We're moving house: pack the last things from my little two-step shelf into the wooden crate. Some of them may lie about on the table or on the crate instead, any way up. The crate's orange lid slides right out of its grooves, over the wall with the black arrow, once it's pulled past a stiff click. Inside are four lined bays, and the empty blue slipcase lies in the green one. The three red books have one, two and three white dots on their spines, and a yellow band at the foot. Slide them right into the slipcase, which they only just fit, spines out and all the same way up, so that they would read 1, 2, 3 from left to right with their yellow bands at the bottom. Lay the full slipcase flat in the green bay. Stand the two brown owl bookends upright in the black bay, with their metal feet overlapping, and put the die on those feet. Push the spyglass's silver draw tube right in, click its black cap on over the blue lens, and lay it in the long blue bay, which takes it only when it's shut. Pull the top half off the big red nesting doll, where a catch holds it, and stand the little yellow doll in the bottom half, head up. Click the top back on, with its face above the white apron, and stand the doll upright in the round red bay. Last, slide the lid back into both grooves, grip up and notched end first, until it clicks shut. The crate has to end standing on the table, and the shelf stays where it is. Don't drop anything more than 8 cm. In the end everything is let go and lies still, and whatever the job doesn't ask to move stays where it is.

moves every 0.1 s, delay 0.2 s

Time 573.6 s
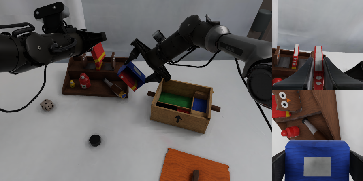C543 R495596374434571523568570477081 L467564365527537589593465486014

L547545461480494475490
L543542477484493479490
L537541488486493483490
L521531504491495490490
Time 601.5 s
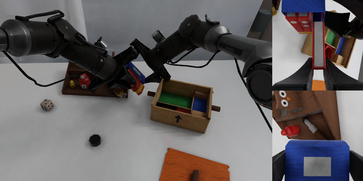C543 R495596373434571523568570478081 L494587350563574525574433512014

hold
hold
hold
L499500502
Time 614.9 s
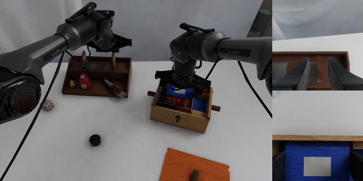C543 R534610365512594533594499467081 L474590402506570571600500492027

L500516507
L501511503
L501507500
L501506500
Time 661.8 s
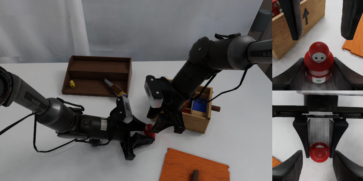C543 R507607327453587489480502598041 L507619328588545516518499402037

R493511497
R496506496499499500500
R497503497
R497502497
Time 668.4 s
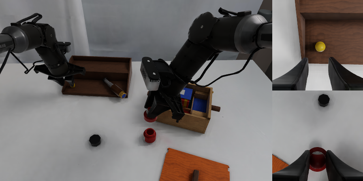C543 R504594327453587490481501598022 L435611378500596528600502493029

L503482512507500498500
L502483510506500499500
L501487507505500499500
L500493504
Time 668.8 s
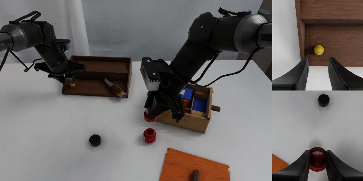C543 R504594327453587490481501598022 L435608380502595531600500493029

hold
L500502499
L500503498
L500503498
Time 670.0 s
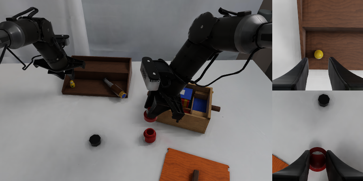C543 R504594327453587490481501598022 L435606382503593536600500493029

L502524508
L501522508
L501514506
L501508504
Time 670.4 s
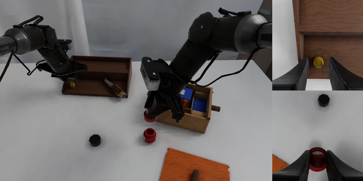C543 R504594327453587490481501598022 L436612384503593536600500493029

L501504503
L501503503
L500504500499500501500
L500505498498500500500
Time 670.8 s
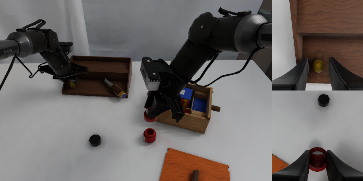C543 R504594327453587490481501598022 L436614385503593536600500493029

L500505498498500500471
L500505498498500500471
L500505498498500501485
L500505498498500501488
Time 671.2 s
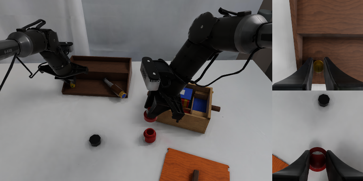C543 R504594327453587490481501598022 L436614385503593536600500493013

L500505498498500500488
L500505497498500500488
L500504497
L499504498
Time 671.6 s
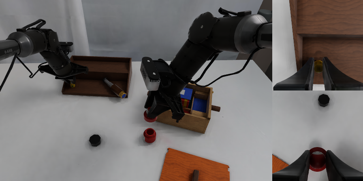C543 R504594327453587490481501598022 L436614385503593536600500493012

L500504498
L500504498
L500504498
L500503498
L499503498
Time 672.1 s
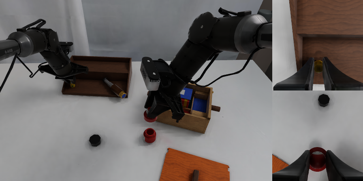C543 R504594327453587490481501598022 L436614385503593536600500493012

L500503498
L500503498
L500503498
L500503498
L500502498
L500502498
L500502499
L500502499
L500502499
L500502499
L500502499
L500502499
L500502499
L500502499
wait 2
R507501489504503496490 L502488499
R515503477508505493490 L504474500501500500490
R527507462515507490490 L513468493
R535510455520508488490 L521462489
R540513452523507490490 L536462480505499499490
R541514453525505492490 L547462472506499499490
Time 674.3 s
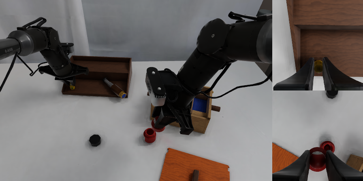C543 R510594317460592500485494599022 L437613381502595531600500493012

R537514460523502496490 L555465467507498498490
R532513466521501498490 L559467467508498498490
R524511475517499500490 L559468467509498497490
R518510480514499501490 L559468467509498497490
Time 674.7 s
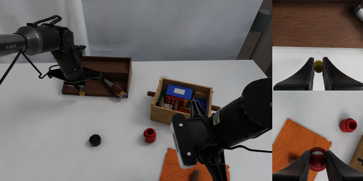C543 R524598300469592523487471595022 L452609368501596527600501494012

R510506490509499501490 L559472467509498496490
R503503497505500502490 L560476467509498496490
R500500502503500501490 L561482466509498495490
R499500502 L562485465508498495490
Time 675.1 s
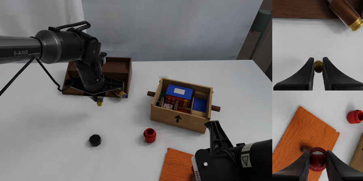C543 R530601293469589534485460590022 L470607352498596527600503496012

L562488465508498494490
L562489465507498494490
L557489468507499494490
L552490471506499495490
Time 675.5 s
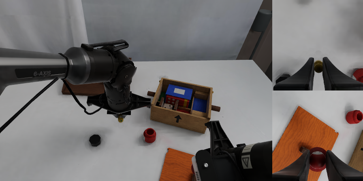C543 R529601294468588536486458590022 L490608335497595530600504498012

L543491478505499495490
L537490484505498495490
L525487495504498495490
L517484503504499495490
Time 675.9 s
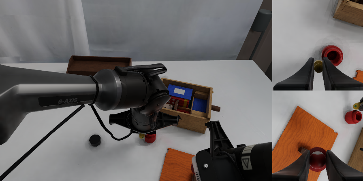C543 R529601294468588536486458590022 L503611324498595532600503498012

L511483507504500495490
L510482508504500495490
L509483509504500495490
L509483509504500495490
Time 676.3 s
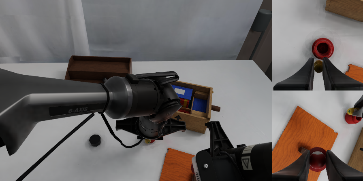C543 R529601294468588536486458590022 L505611322497595532600503499012

L508485507504500496490
L505488505503500497490
L503491503502500498490
L502494502
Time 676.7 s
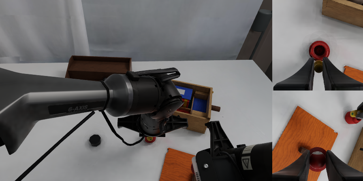C543 R529601294468588536486458590022 L507609324499594534600501499012

L501497501
hold
hold
hold
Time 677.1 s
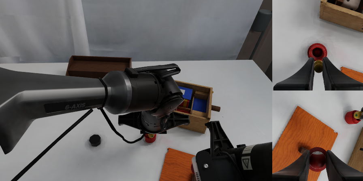C543 R529601294468588536486458590022 L507607324501594535600500499012

L498499504
L496498509501499500490
L497498510
L498499510501500500490
L499500509
L499502508501501500490
L499504507
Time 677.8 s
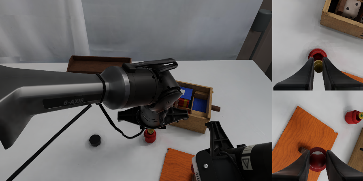C543 R529601294468588536486458590022 L507606327502593536600498500012

L500506507501501500490
L500510504
L499514502500500500490
L499516500
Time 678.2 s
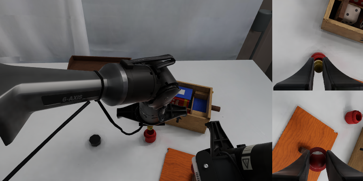C543 R529601294468588536486458590022 L507605329502593538600498500012

L499518499
L500516498
L501514497499500502490
L501512497
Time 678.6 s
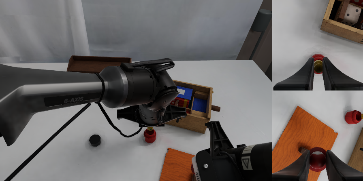C543 R529601294468588536486458590022 L507607330502592538600497500012

L500511498
L500509498
L501508498
L501509498
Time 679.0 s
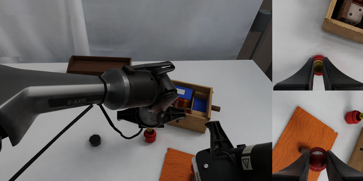C543 R529601294468588536486458590022 L506608330501592538600498501012

L501508498
L501507498
L501505498
L501505498
L501505498
L501504498
L501504498
L501504498
L501498495
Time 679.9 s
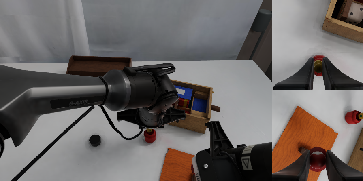C543 R529601294468588536486458590022 L506608330501592538600499500012

L501493491498501500490
L502496485497501500490
L501497481496500500490
L499495486497500500490
L498493492
L496490497
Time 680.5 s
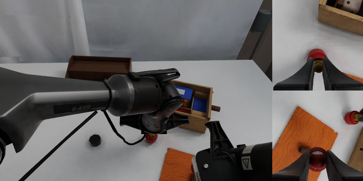C543 R529601294468588536486458590022 L508610326501593536600499499012

L496489499
L496489499
L496489499
L497491500
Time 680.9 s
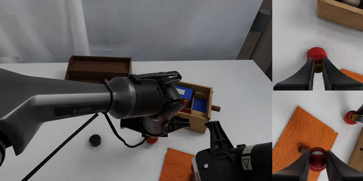C543 R529601294468588536486458589022 L508610324501594535600499499012

L497495500
L498498501
hold
hold
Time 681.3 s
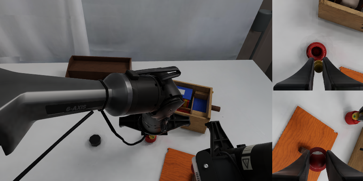C543 R529601294468588536486458589022 L508608324502594535600499499012

hold
L499500505
L498500510501499500490
L498499512
L499500511
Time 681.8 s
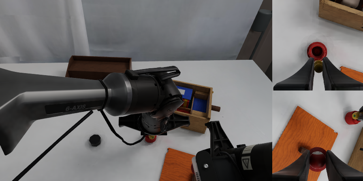C543 R529601294468588536486458589022 L507608324501594535600499499012

L499501510
L499502509501500501490
L499502510
L500501510
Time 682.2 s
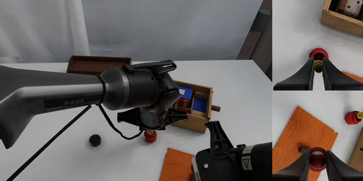C543 R529601294468588536486458589022 L507607327502593536600498500012

L500502510502500501490
L501503509
L501507506
L501510505501499500490
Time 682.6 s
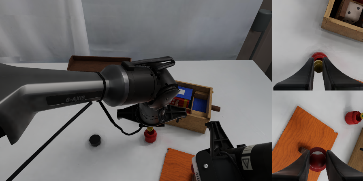C543 R529601294468588536486458589022 L507606329501593536600498500012

L501511505
L501512505
L501510501501501500490
L501508498
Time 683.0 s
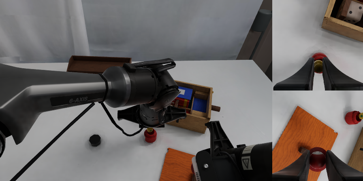C543 R529601294468588536486458589022 L507608329501593536600499501012

L502506499
L502503501
L503501502
L503501502
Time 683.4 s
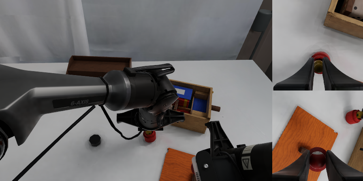C543 R529601294468588536486458589022 L506610329500594535600500501012

L503501502
L503501502
L503501502
L502501501
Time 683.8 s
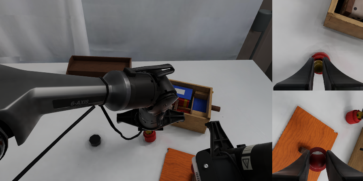C543 R529601294468588536486458589022 L506610329500593536600499501012

hold
hold
hold
hold
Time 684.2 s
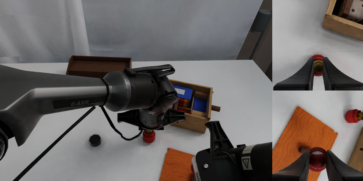C543 R529601294468588536486458589022 L506610329501593537600499500012

hold
hold
L500501500499500500514
L500500500499500500511
L500500500499500500508
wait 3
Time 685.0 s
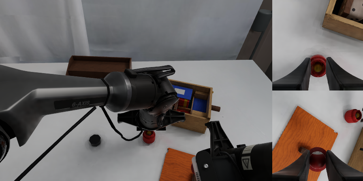C543 R529601294468588536486458589022 L506610329501593537600499500022

L499487496
L498475492
R491502516498503502490 L488472493497497497500
R481504531495506504490 L480471494495495493500
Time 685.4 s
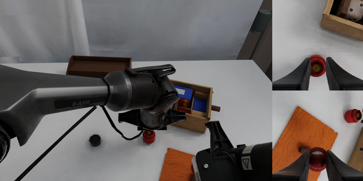C543 R529601294468588536486458589022 L507609329501593536600499500022

R468504551493510506490 L465487497492490486500
R460504563492513508490 L450503502489485482500
R461504564492513509490 L444513505489482478500
R465504559492513508490 L445515507489482476500
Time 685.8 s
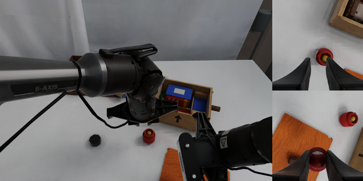C543 R523603303468589532492463593022 L499603327507595530599490507022

R472504547492510506490 L452512506491483477500
R477505537492508505490 L458509507493485479500
R487504521494506503490 L467506506496488484500
R495503509496504502490 L474504505497490487500
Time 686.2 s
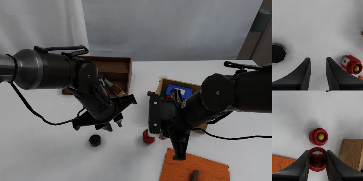C543 R510605323465588530507470595022 L478609329527595519589468534022

R499502503497502501490 L485501503499494492500
R500502501 L493498502501497496500
R500502501 L498497501
R500501502 L499496500
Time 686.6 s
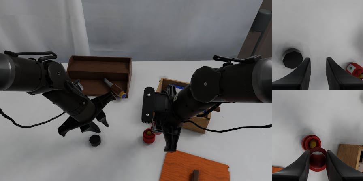C543 R509605325464589529510473596022 L472611330535592518581460542022

L499497500
L499497500
L499498500
hold
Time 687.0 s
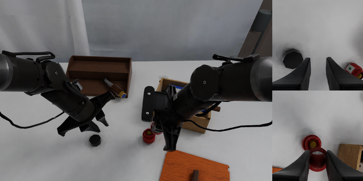C543 R509606326464589528511474596022 L472610330535592519581460542022

hold
hold
hold
R491503499501502502490
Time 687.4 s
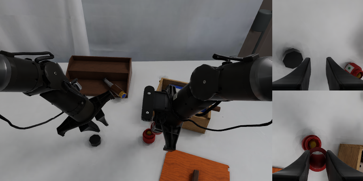C543 R509606326464589528512475596022 L472610330536591520581459542022

R482505498502504505490
R479507498502505505490
R481508497502504505490
R490510497501502502490
R496511497501500500490
R502511500
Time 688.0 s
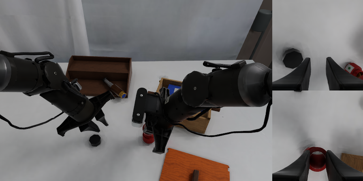C543 R503607326461587531517474595022 L472610330536591520581459542022

R506510502
R505507501498499502490
R503505500495499504490
R502504498491499506490
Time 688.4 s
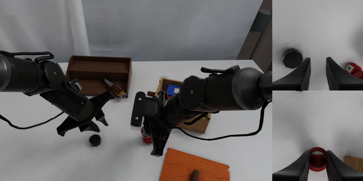C543 R503610326460587530516474595022 L472610330536591520581459542022

R501504496489499508490
R501503497487499510490
R501503497486498511490
R502505498488498510490
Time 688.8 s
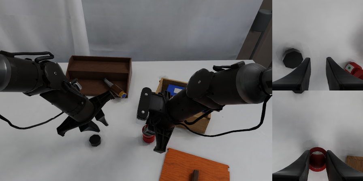C543 R503610327452585522519485597022 L472610330536591520581459542022

R503508498490499508490
R504514496493500504490
R505520494495501501490
R504520494497501499490
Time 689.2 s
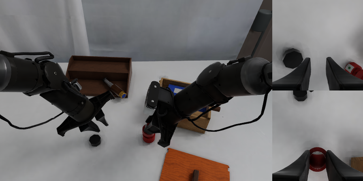C543 R504609327442581513520498598022 L472610330536591520581459542022

R504520493497500497490
R505520491497500496490
R506520491497500496490
R506520492497500496490
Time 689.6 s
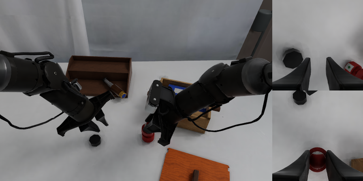C543 R503609328440579514520498598022 L472610330536591520581459542022

R506520492497500496490
R506520492497500496490
R506520492497500496490
R503501496498500498490
R500483499499500501490
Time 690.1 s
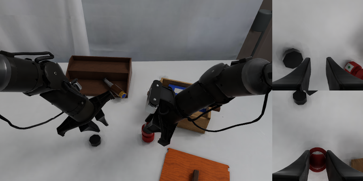C543 R503609328440579514520498598022 L472610330536591520581459542022

R505477496494500504490
R511473492490499506490
R517480488486498509490
R520491485484498509490
